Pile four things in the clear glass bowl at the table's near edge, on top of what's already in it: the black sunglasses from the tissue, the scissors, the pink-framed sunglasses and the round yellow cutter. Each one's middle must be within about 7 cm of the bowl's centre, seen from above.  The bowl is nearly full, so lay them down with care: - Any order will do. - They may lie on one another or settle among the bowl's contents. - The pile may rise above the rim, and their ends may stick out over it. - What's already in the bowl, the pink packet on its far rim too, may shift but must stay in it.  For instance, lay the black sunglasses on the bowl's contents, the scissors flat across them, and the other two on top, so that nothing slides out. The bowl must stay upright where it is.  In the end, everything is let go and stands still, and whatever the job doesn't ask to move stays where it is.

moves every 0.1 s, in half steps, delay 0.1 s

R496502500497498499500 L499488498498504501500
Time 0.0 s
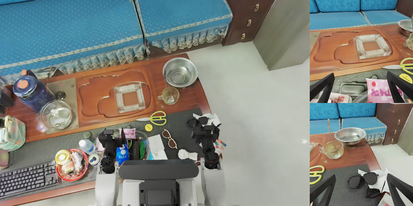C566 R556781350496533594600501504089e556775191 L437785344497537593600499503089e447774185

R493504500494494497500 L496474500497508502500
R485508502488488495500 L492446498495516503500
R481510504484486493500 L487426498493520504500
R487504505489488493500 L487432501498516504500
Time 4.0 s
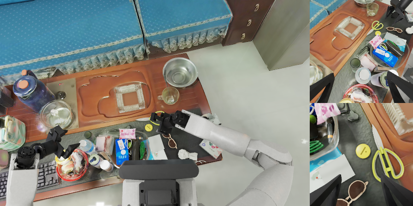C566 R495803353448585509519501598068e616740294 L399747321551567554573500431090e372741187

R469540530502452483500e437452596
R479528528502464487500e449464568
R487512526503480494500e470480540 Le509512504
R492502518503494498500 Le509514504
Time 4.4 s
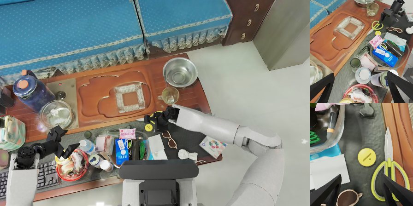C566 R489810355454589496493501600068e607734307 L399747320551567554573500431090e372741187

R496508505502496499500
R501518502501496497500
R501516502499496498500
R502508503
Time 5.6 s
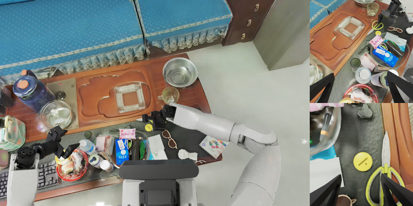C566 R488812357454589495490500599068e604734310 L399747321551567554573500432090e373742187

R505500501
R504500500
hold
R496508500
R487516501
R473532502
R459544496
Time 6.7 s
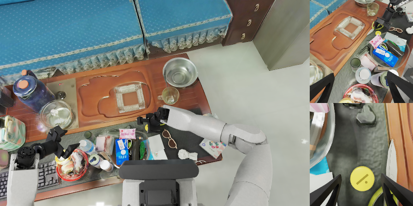C566 R480820357454589494488500599068e596739311 L399747321551567554573500432090e373742187

R503518501501500497495e495518487
R501516495499500498495
R501510495498500501490
R502506499500500500490
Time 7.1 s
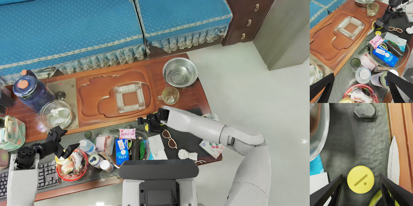C566 R480823358455589495489499599063e595741309 L399747321551567554573500432090e373742187

R502504499500500500490
R502502499500500500490
R500502500500500500490
R502502499500500500490
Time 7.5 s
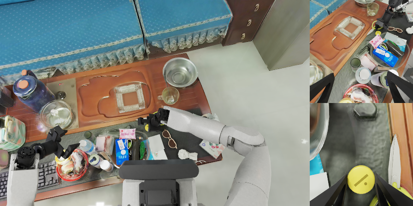C566 R481824357455589495489500599046e595741309 L399747321551567554573500432090e373742187

R502488499500500500490
R502476499500500500495
R499444498500500500495
R498414501500500500495
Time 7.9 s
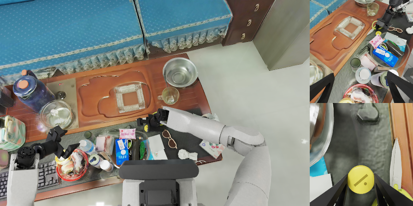C566 R480821356455589495488500599044e595740310 L399747321551567554573500432090e373742187

R500394504501500502505
R498388504
R498418497
R499446494
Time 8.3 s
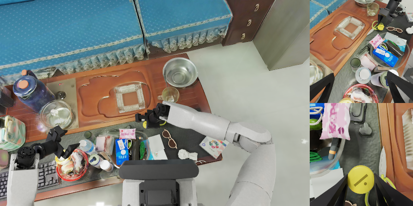C566 R479802356455589495488499599044e599734312 L399747321551567554573500432090e373742187

R501478497
R504496495
hold
hold
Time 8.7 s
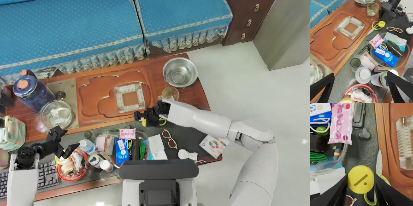C566 R478797356455589496488499599044e600732313 L399747321551567554573500432090e373742187

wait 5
R492498491
R483494482
R465490463
R452488449
R455490454
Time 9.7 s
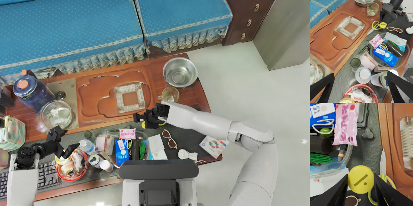C566 R478797353456590495489500599044e600733313 L399747321551567554573500432090e373742187

R452492452
R453494453e474506510
R445492444e469508511
R463492459
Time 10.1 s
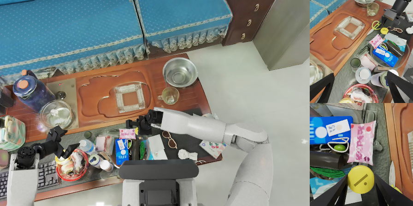C566 R468796342456589495489500599044e595736313 L399747321551567554573500432090e373742187

R456492463
R453502458
R446508441e460514507
R463506456e474496515
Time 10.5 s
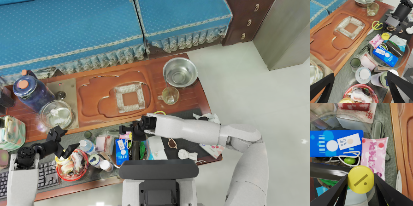C566 R460796335455589496490499599044e590739313 L399747321551567554573500432090e373742187

R465506463
R465506483
R468516477
R476520470e477502508
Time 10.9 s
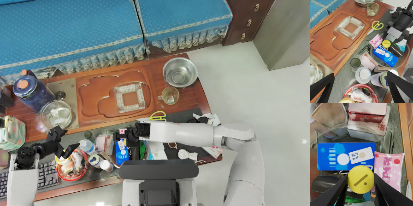C566 R453797328455589496489499599044e585740315 L399747321551567554573500432090e373742187

R479520475
R484516493
R488512502
R490514499
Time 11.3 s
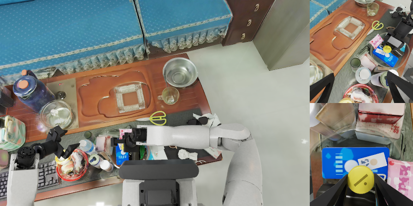C566 R451802322456589494488501599044e582741315 L399747321551567554573500432090e373742187

R490514494e491494508
R491512496e491490512
R495510499
R492506507
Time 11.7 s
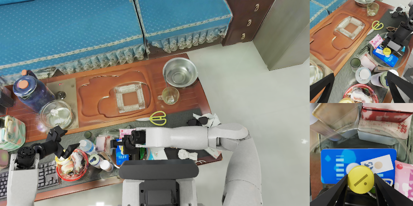C566 R450805320456590494488501599044e581741315 L399747321551567554573500432090e373742187

R496508505
R496504505502502499514
R498502504500502500513
R497502502501500502509e499494505
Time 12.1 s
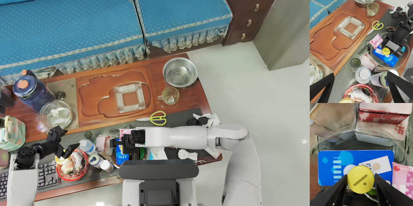C566 R449805321455589495488500599047e580741316 L399747321551567554573500432090e373742187

Re500492507
R499500505
R499498505
R499498505
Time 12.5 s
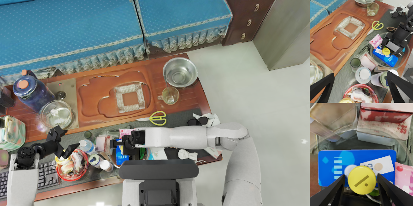C566 R449806321455589494488500599056e580740316 L399747321551567554573500432090e373742187

R499498505
R499498505
R498498504
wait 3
R502492503
R505482504
R519466510
R533452513
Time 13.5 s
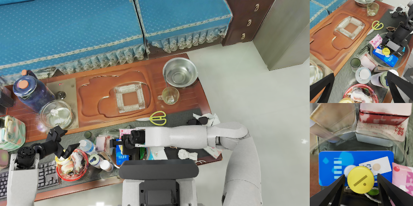C566 R449805321455589495488500599056e580740316 L399747321551567554573500432090e373742187

R557458527501500497506
R570468534502502496506e560448512
R564476530
R564484528501500497505
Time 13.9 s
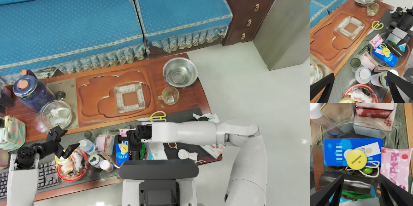C566 R458796325456590495488500599060e589732318 L399747321551567554573500432090e373742187

R569494527
R576500528
R553500525
R552500526
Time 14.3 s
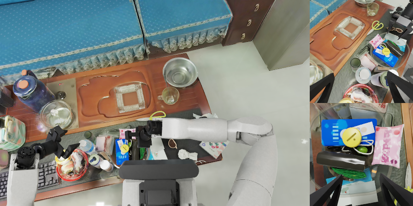C566 R471795330456590494489501599064e600725318 L399747321551567554573500432090e373742187

R557500523501500497500
R569502525e551488473
R552502526e538500474
R553508525
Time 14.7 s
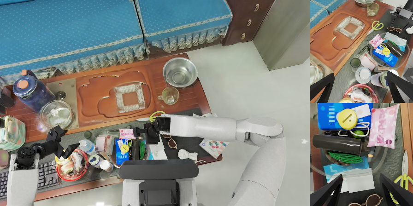C566 R481794335457590495488500599064e607721315 L399747321551567554573500432090e373742187

R561514518499498498500
R571510524
R554502529e534504471
R555504531502504496500e533512465
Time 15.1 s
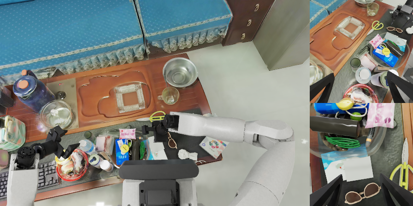C566 R490796336457590492486502599064e614719312 L399747321551567554573500432090e373742187

R563516521
R573526511
R554516518
R555510528502502496500e526508469
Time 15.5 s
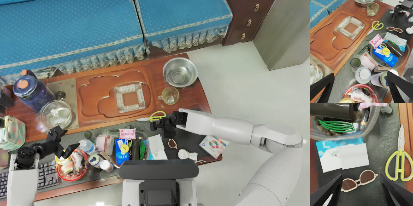C566 R502798342458591494488501599064e621719305 L399747321551567554573500432090e373742187

R562510527e528510465
R569518523
R555524508
R558518517501502495500
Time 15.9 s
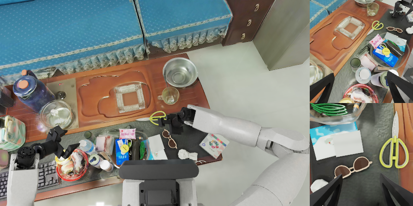C566 R512799348459591495488500599064e626719301 L399747321551567554573500432090e373742187

R560512523
R569512527e523504468
R552510523e516512472
R558518517
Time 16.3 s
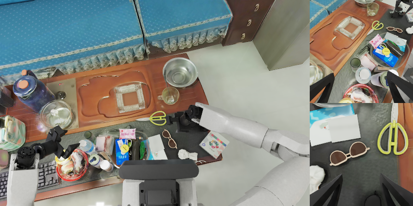C566 R523800353460591496487499599064e630718297 L399747321551567554573500432090e373742187

R563524510496498498500
R570520522
R550512522
R555508524502502496500e512500481
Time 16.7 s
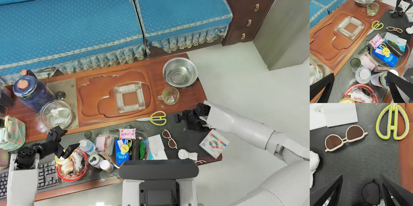C566 R532804355459591494486501599064e633718293 L399747321551567554573500432090e373742187

R561510522e514502480
R567516524501502497500
R552516514
R545514511
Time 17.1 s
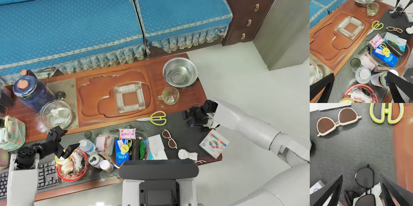C566 R544805361461592496488499599064e636717290 L399747321551567554573500432090e373742187

R536510511
R535510510500498496500
R530508508
R524506505
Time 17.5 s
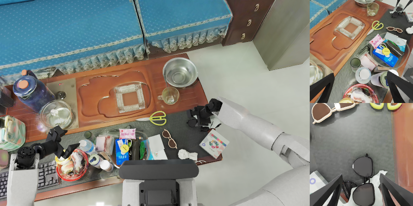C566 R550806363462592496488500599064e637716289 L399747321551567554573500432090e373742187

R521504509
R520504507
R517504506
R517504506
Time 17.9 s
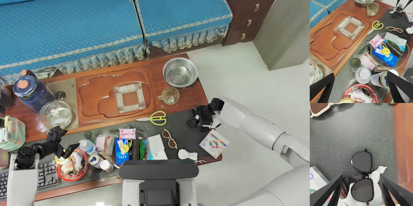C566 R553807364462592495487500599064e637716289 L399747321551567554573500432090e373742187

R519504505
R514502504
R507502500
R504500500
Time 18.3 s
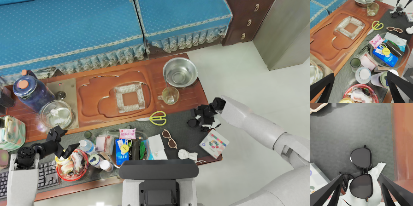C566 R555808365462592495487500599064e637716288 L399747321551567554573500432090e373742187

hold
hold
hold
hold
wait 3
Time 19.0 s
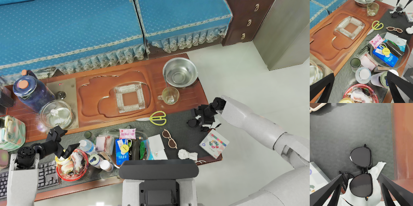C566 R556808365463593495487500599064e637716288 L399747321551567554573500432090e373742187

hold
R492510498500500500505
R482518497500498500505
R466534492500498500505
R451548491500496500500
R454554487
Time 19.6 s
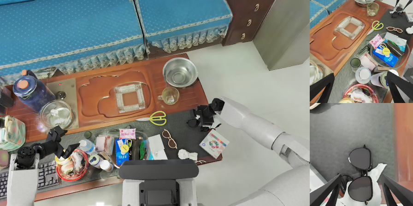C566 R554811365463593496486499599069e636717289 L399747321551567554573500432090e373742187

R465552490
R484542496
R496532500
R502522499500500500495
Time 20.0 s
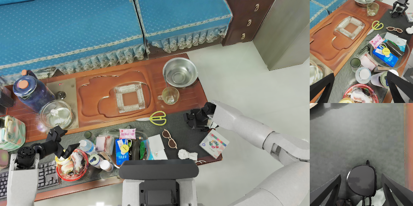C566 R547820363463593494485500599070e631722292 L399747321551567554573500432090e373742187

R500514500500500500495e494516494
R497508499498500501490e494514494
R498508497498500501490
R498506497500500500490
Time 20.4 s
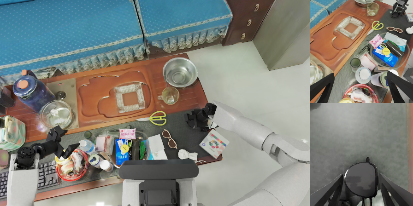C566 R548822364463593495485500599059e631724291 L399747321551567554573500432090e373742187

R496502500500500500490
R497502499500500500490
R496502500500500500495
R497502499500500500495
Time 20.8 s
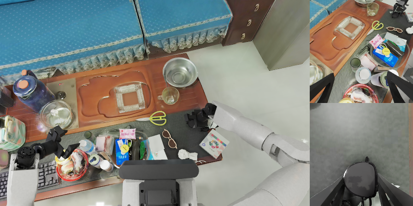C566 R548822363463593495485500599053e631724291 L399747321551567554573500432090e373742187

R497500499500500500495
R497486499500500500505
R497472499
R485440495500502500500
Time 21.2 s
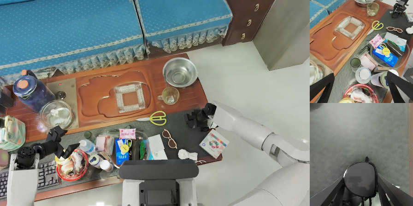C566 R548822363463593494484500599053e631724291 L399747321551567554573500432090e373742187

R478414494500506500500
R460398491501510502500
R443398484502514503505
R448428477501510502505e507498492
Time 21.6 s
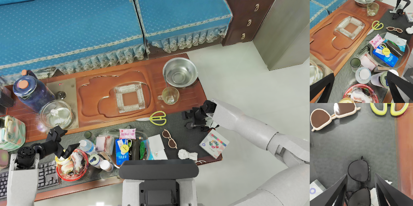C566 R543806361463593496490500599047e634720290 L399747321551567554573500432090e373742187

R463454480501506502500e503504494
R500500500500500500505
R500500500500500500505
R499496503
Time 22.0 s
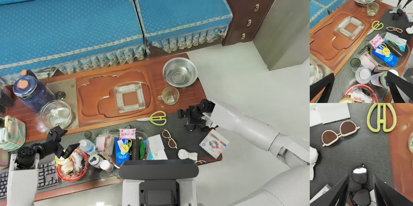C566 R537797359462592498492499600041e635719290 L399747321551567554573500432090e373742187

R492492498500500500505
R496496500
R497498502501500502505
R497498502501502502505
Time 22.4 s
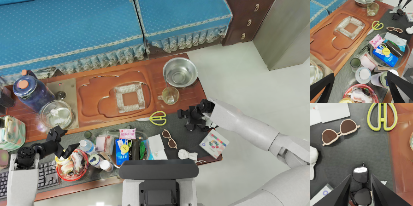C566 R537798359463593498493499600033e635719290 L399747321551567554573500432090e373742187

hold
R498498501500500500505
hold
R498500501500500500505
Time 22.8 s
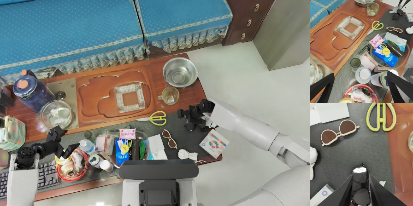C566 R537797359463593499493499600026e635719290 L399747321551567554573500432090e373742187

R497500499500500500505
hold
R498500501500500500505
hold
